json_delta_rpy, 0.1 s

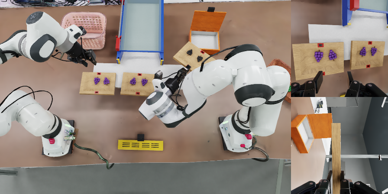R 256 -226 275, 72 -69 -2, 1 -1 100, 17. L 264 278 336, -2 -34 -94, -5 -94 34, 51. Camera -304 -4 1267, 38 1 -93, -2 -100 -1

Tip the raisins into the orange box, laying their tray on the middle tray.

{"right": {"position": {"x": 11.0, "y": -3.5, "z": 0.4}, "rotation": {"roll": 0.3, "pitch": 0.3, "yaw": -0.4}, "grip": 0.00}}
